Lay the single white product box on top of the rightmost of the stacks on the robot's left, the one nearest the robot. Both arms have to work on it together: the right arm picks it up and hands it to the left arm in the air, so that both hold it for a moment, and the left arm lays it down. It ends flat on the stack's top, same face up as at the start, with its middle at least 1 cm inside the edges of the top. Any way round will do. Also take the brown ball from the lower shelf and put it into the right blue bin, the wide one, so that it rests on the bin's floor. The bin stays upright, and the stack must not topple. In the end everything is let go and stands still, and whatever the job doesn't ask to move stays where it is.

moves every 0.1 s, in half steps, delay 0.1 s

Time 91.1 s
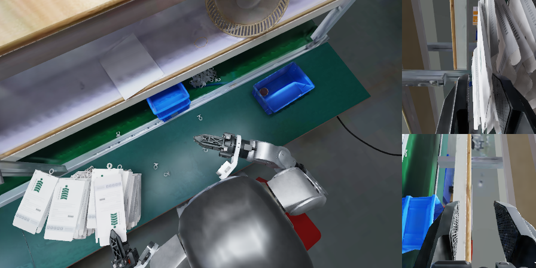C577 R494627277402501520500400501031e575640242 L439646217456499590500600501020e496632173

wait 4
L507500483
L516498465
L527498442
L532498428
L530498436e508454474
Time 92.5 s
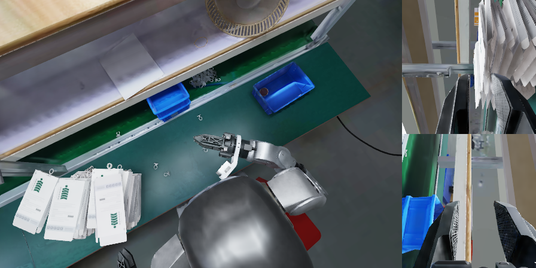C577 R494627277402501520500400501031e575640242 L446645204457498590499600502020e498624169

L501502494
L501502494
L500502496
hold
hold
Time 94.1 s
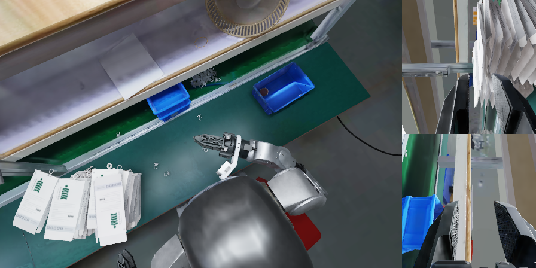C577 R494627277402501520500400501031e575640242 L446645203456499590499600501020e498624168

done
